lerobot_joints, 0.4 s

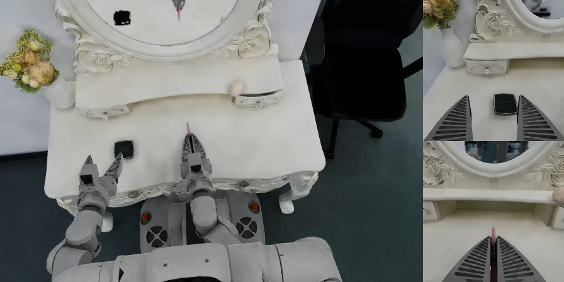R joints -98 -9 -37 -117 0 -16 -33, 467 -1 54, 94 8 -34, 9 -100 0, 9. L joints 123 18 -16 -159 -35 48 18, 396 274 125, 83 0 -56, 0 -100 0, 89. Camera -18 -42 1237, 37 -2 -93, -10 -100 -1
{"right_j1.pos": -98.3, "right_j2.pos": -8.5, "right_j3.pos": -36.9, "right_j4.pos": -117.0, "right_j5.pos": 0.3, "right_j6.pos": -16.5, "right_j7.pos": -32.9, "right_grip.pos": 7, "left_j1.pos": 123.0, "left_j2.pos": 18.5, "left_j3.pos": -15.9, "left_j4.pos": -158.5, "left_j5.pos": -34.7, "left_j6.pos": 48.5, "left_j7.pos": 17.8, "left_grip.pos": 74}

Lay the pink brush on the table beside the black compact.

{"right_j1.pos": -94.7, "right_j2.pos": -7.6, "right_j3.pos": -40.4, "right_j4.pos": -113.3, "right_j5.pos": -0.6, "right_j6.pos": -16.7, "right_j7.pos": -30.5, "right_grip.pos": 0, "left_j1.pos": 123.0, "left_j2.pos": 18.5, "left_j3.pos": -15.9, "left_j4.pos": -158.5, "left_j5.pos": -34.7, "left_j6.pos": 48.5, "left_j7.pos": 17.8, "left_grip.pos": 75}
